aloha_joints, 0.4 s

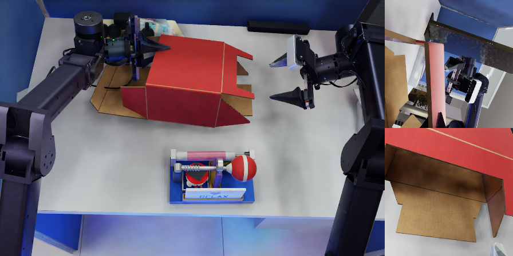R joints -9 141 132 -88 -56 -97, 476 -237 145, 7 84 -54, 100 -9 -1, 87. L joints -12 147 116 13 69 -92, 562 26 143, 15 -98 -9, 34 -3 94, 2. Camera 6 4 868, 43 -5 -90, -1 -100 5
[-0.215, 2.564, 2.030, 0.228, 1.197, -1.610, 0.03, -0.154, 2.459, 2.312, -1.528, -0.979, -1.697, 0.99]

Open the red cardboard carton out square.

[-0.213, 2.629, 1.956, 0.514, 1.163, -1.546, 0.00, -0.154, 2.459, 2.312, -1.528, -0.979, -1.697, 1.00]
